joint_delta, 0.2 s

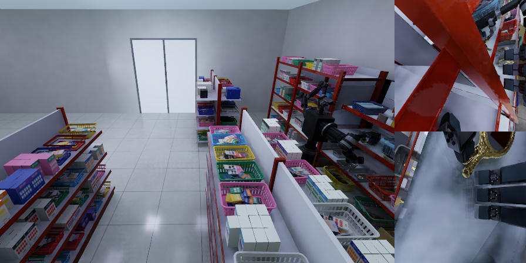R joints 140 -88 -130 -83 158 -54 -146, 527 1 354, 0 0 -100, -96 26 0, 29, tips -111 -66 130, -100 -101 128, -76 -119 129, -53 -138 121. L joints 85 -34 41 82 11 124 108, 289 513 598, 94 1 -34, -9 -95 -30, 114, tips -112 41 144, -161 175 130, -136 196 130, -109 215 122. Camera -1216 -2143 1437, -9 90 -43, 100 10 0

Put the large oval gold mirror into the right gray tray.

R500500500500499500500499t500500500i500501500m500500500r500501500 Li501499500m500500500r500500500
